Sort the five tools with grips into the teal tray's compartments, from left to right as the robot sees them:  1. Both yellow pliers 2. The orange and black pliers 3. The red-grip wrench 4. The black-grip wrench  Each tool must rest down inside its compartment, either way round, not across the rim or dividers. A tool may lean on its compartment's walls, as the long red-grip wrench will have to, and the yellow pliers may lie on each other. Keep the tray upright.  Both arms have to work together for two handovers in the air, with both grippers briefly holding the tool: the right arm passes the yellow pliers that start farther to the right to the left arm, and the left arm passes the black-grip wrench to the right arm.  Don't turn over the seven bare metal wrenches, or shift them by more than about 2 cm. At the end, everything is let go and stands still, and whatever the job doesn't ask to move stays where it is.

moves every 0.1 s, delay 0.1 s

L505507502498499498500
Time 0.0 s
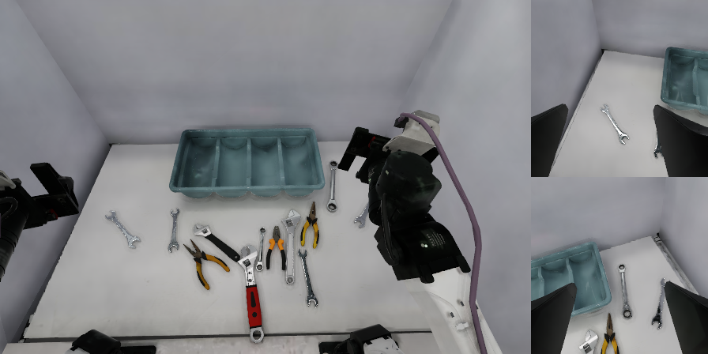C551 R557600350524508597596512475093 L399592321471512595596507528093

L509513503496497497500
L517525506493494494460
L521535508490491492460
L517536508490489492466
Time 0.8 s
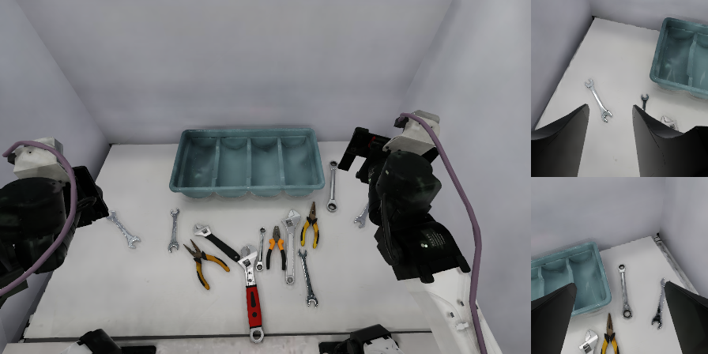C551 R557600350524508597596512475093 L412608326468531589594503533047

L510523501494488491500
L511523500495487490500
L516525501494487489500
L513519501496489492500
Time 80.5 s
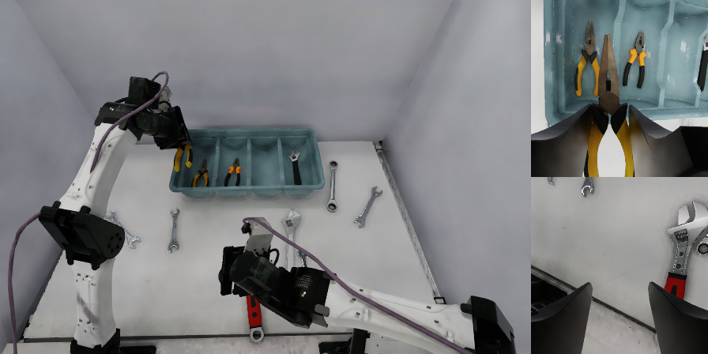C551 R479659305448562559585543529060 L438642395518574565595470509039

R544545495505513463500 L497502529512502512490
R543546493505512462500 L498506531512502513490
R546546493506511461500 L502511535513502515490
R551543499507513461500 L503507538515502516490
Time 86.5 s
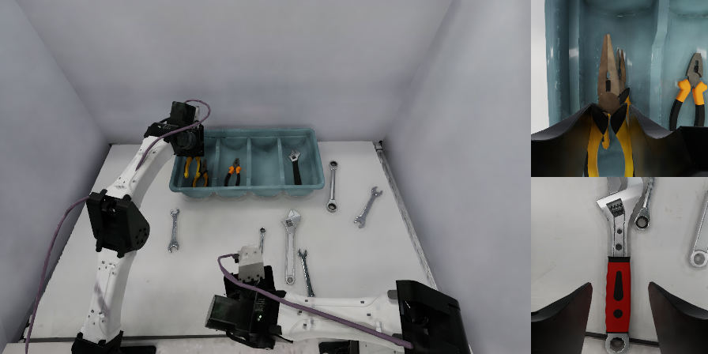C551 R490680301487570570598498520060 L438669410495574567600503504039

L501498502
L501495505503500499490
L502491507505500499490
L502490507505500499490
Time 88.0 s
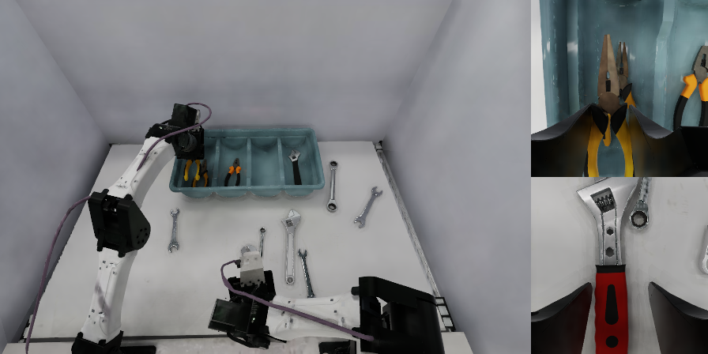C551 R492693303493568573598493516060 L437671409494576564600504504039

R497507507503502504500 L501490505504500499490
R497507506503502504500 L501490505504500499490
R498508506502502503500 L501491504503500499490
R500510505 L501492503
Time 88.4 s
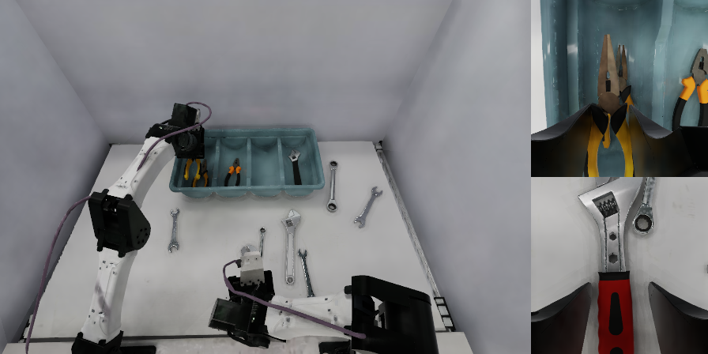C551 R491695305492567574599496515060 L438671410494575566600504504039

R502509503 L501492502
R504509501 L501492502
R506509499 L500492502
R506509499 L501492502
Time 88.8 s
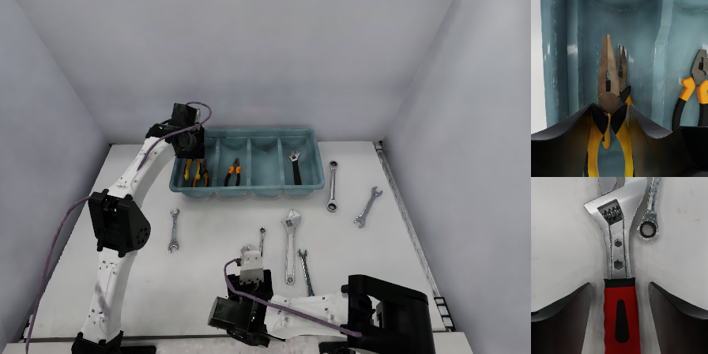C551 R489695306490565576599499513060 L438671410494575566600504504039

R506509499 L501492502
R506509498 L501492502
R507509498 L501492502
R507509498 L501492502
R507509498 L500492502
R507509498499500497500 L501492502
R507509498499500497500 L501492502
R506508498498500497500 L501492502
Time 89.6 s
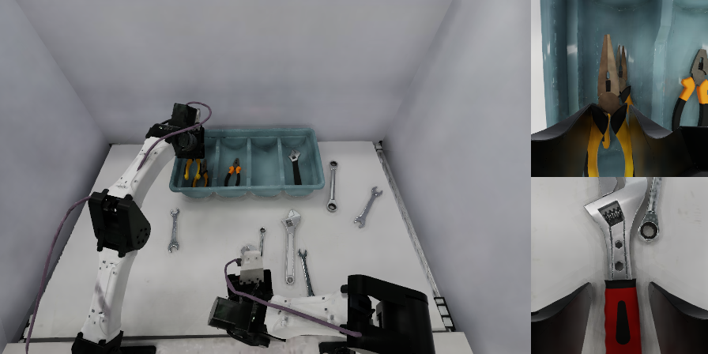C551 R489695306490564576599500513060 L438671410494575566600504504039

R506508498498500498500 L500492502
R506508498498500498500 L500492502
R506508498498500498500 L503497506503500499490
R506508498498500497500 L505501511504501498490
R506509497498500497500 L506508515506501497490
R506508497498500497500 L506515517506502497490
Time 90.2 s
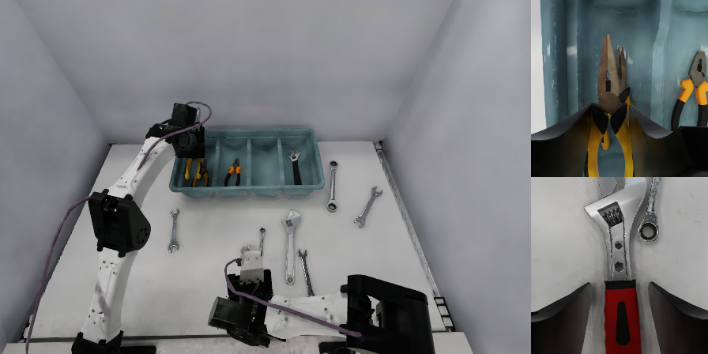C551 R489695306490564576599500513060 L438670411495574567600504504039

R506508497498500498500 L504532514507503496490
R505508497498500498500 L502540509508504495490
R506508497498500498500 L501536507510504494490
R505508497497499497500 L503513511514504493490
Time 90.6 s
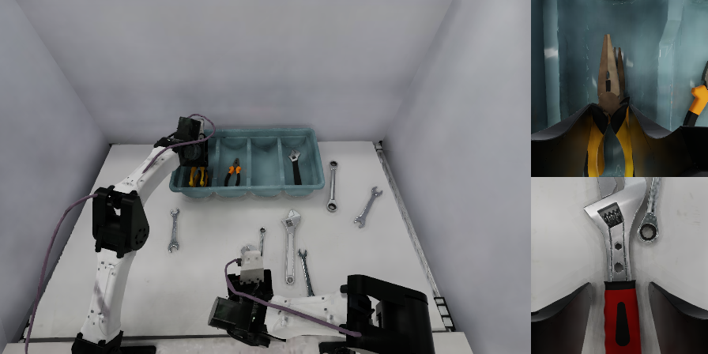C551 R489695306490564577599500513060 L439687411496575566600504502040

R505508497497500497500 L505486519517503492490
R505508497497499497500 L503490516513503494490
R505508497497499498500 L502495513509502495490
R505508497497499497500 L501499510507502495490
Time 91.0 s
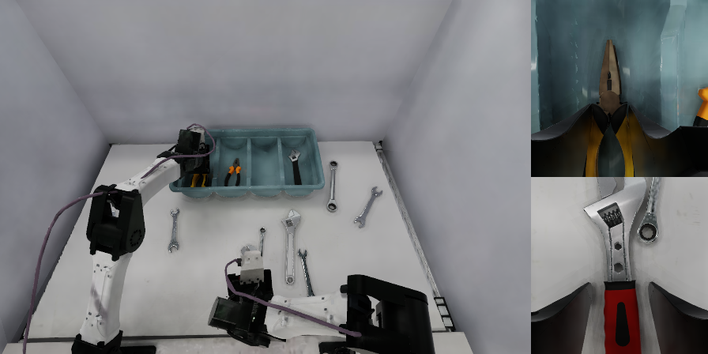C551 R489695306490564577599500513060 L440690412499569572600501500039

R505508496497499498460 L499498508505501496514
R505508496497499497460 L499498506504501496513
R505508496497499497460 L498498504503501497513
R504508495496499498468 L497500501
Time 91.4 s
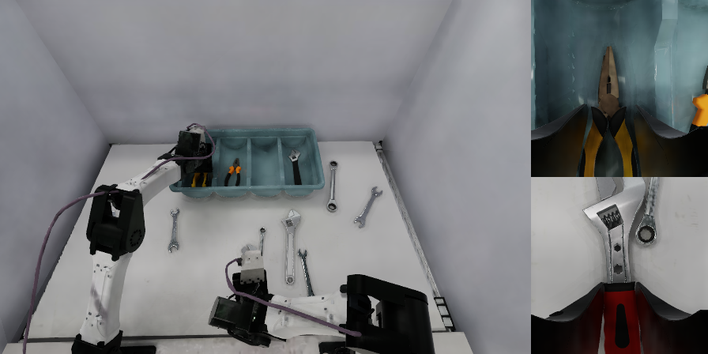C551 R489695307491563577599499513033 L441690415501565576600499500050

R504508495496499498468 L496503498
R504508495496499498468 L496504497
R504508495496499498490 L495504496
R504508495496499498490 L496498494
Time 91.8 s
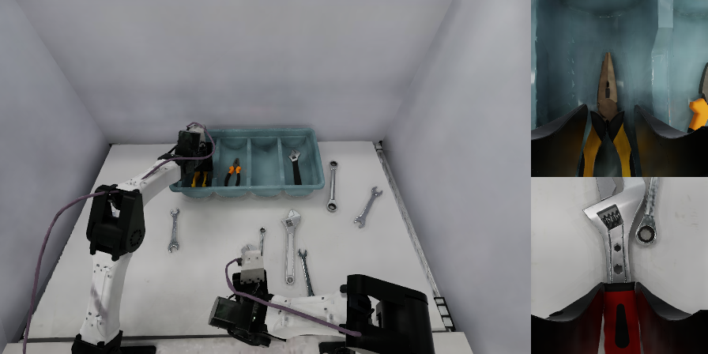C551 R489695307491563577599499513033 L441689416501563577600499499051

R504508495496499498490 L495491492
R504502495497499498490 L495477488
R504495495497499498490 L495463484
R504495495497499498490 L495465484498501498500
R504480495496499498490 L496456479497500499500
R504465495496499498490 L497454475495500500500
